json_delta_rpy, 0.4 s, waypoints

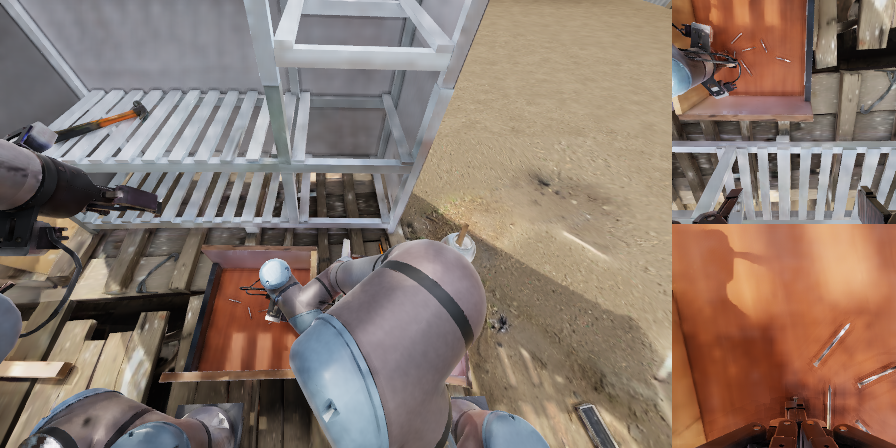R 362 161 39, 7 6 -100, 22 97 7, 1. L 378 367 553, 47 0 -88, 0 100 0, 87. Camera 86 3 897, 59 -2 -81, -2 -100 1

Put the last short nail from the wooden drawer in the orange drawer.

{"right": {"position": {"x": -4.7, "y": -7.0, "z": 147.3}, "rotation": {"roll": 0.4, "pitch": 0.7, "yaw": -6.9}, "grip": 0.00}}
